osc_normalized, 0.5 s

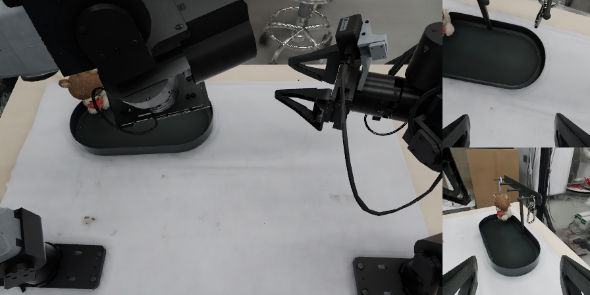R 246 -86 204, 32 94 -11, 94 -33 -1, 68. L 197 97 213, 53 10 -84, 28 -96 7, 69. Camera -80 -1 554, 50 3 -86, 4 -100 -1

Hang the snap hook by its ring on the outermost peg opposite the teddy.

done
